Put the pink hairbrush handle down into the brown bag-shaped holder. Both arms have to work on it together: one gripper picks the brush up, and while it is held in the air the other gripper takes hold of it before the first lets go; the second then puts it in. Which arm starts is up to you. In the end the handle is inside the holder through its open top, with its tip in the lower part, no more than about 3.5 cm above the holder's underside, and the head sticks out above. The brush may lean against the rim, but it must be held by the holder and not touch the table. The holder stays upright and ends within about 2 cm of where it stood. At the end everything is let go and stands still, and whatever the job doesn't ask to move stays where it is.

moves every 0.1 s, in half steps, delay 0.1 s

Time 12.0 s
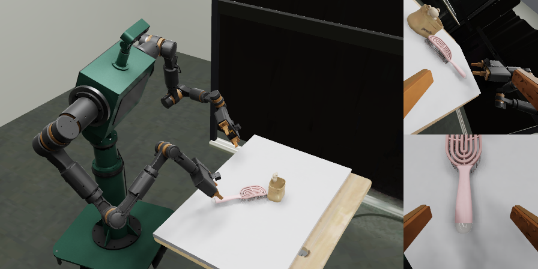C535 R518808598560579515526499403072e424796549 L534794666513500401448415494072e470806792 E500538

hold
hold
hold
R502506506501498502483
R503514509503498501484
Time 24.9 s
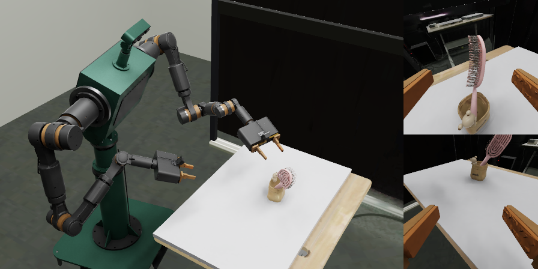C535 R493795611593535513514501401057e378811556 L572775615550531419414513452072e497794727 E500538

hold
hold
hold
hold
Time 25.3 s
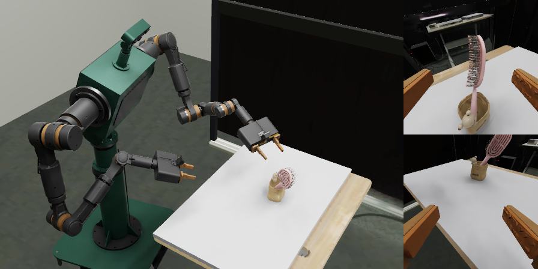C535 R493795611593535513514501401057e378811556 L572775615550531419414513452072e497794727 E500538

hold
hold
hold
hold
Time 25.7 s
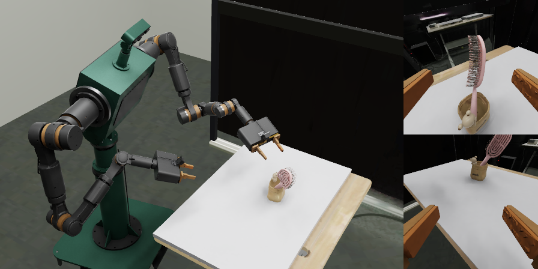C535 R493795611593535513514501401057e378811556 L572775615550531419414513452072e497794727 E500538

done
